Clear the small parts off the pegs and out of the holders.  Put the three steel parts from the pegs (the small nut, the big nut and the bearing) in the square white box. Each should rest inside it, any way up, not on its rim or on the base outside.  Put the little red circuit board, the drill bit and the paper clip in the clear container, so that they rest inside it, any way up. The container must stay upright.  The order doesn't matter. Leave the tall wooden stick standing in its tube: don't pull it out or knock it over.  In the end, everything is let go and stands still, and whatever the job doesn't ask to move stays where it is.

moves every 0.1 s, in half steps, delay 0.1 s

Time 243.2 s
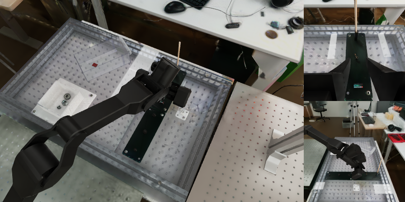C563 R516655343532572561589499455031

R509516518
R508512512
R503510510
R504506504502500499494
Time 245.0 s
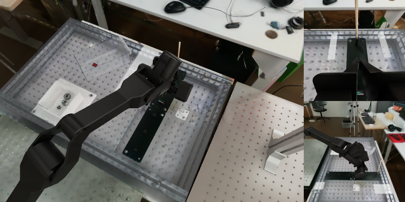C563 R516650348532572561589500455001

R434422533
R455460522
R487488506
hold
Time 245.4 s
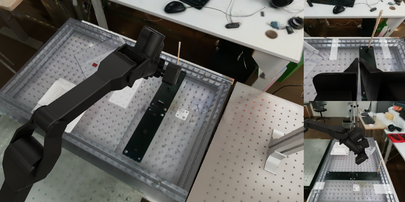C563 R507637353532572562589499455001

hold
R496500502
hold
hold
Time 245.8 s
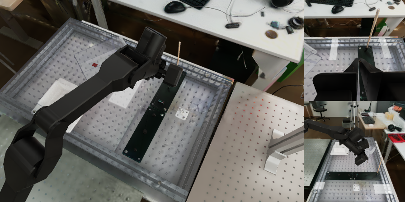C563 R508638352532572561589499454001

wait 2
R479500517
R420506560502500499499
R347510605
R289512625506500499499
R274508612508500498499
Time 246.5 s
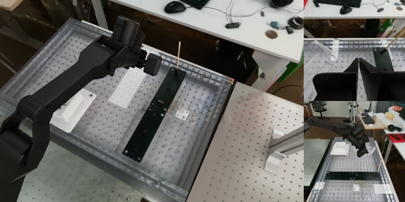C563 R487639366532571562589499455001

R295506582508500498499
R364500545506500499499
R445500516
R496500502
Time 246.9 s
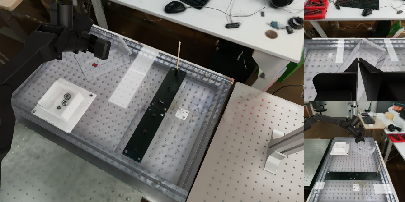C563 R452640381533568566590500456001

R508498498
hold
hold
hold
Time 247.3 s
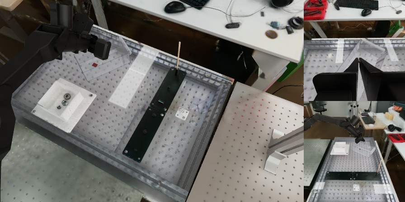C563 R452640381533568566589500455001

hold
R498512501
R498524501
R498532501
R501522502
